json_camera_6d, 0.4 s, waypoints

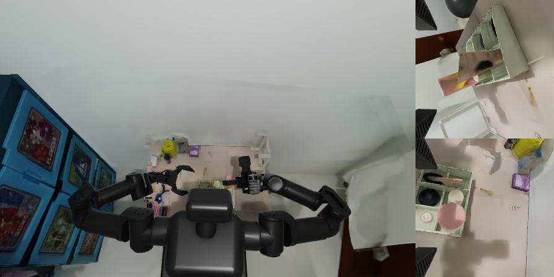R 140 235 1250, -29 16 94, 95 -5 30, 108. L -76 249 1291, 86 26 44, 22 -97 14, 108. Camera 1464, 2 -47 -88
{"right": {"position": [0.140, 0.235, 1.250], "rotation": [-0.098, -0.985, 0.140, 0.953, -0.053, 0.297], "gripper": 0.108}, "left": {"position": [-0.076, 0.249, 1.291], "rotation": [-0.463, 0.024, 0.886, 0.216, -0.966, 0.139], "gripper": 0.108}}

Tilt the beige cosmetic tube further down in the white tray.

{"right": {"position": [0.142, 0.235, 1.249], "rotation": [-0.102, -0.986, 0.129, 0.952, -0.059, 0.301], "gripper": 0.108}, "left": {"position": [-0.076, 0.249, 1.291], "rotation": [-0.463, 0.024, 0.886, 0.217, -0.966, 0.140], "gripper": 0.108}}
